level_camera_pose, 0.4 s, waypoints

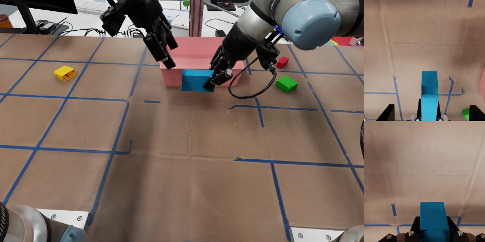R 79 398 511, -47 88 2, -5 -1 -100, 31. L -16 324 515, 48 88 -2, 5 0 100, 88. Camera 588, 1 74 67, 100 -1 0
R520599378453588502495499400031 L496581379548588498505500600088

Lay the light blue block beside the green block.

R520599378453588502495499400000 L494577379547588498505500600088
